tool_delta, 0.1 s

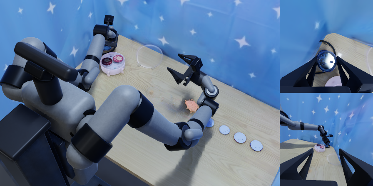R 144 972 933, -80 -16 57, 60 -24 77, 75. L -157 1123 1228, 2 78 63, 99 8 -13, 57. Camera 1177, 0 78 62, 100 0 0

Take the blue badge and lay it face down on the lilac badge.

R500500500 L502494504504500500459
